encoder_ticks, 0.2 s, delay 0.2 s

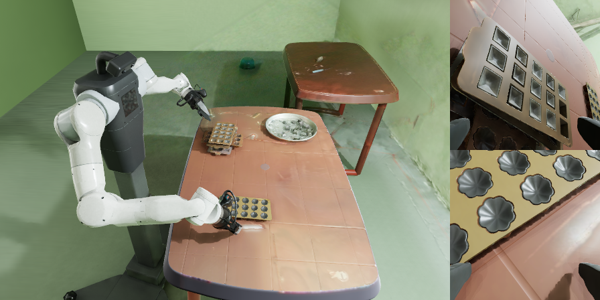R joints -60 -53 61 -82 -4 38 64, 491 -165 14, 26 51 -82, 88 -47 0, 82. L joints 147 -67 -150 -114 -81 59 -30, 229 410 118, 79 -40 -47, 14 -62 77, 82. Camera 658 -866 903, -20 77 -60, 97 26 0
1362,1448,2747,1111,2003,2478,2771,82,3717,1282,346,746,1130,2722,1704,82

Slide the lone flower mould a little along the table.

1362,1421,2732,1086,1992,2511,2753,82,3775,1299,359,761,858,2724,1878,82
